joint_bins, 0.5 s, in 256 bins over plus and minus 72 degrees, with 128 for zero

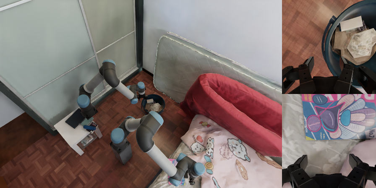R joints -262 -56 94 -128 -90 -212, 219 -876 491, 0 0 -100, 77 64 0, 85. L joints -217 -45 106 -154 -91 -77, 561 -6 349, 4 -4 -100, 64 -77 6, 55. Camera -223 -742 1969, 42 40 -81, 69 -72 0

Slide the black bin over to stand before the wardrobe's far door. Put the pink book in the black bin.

128 128 128 128 128 128 255 128 128 128 128 128 128 164
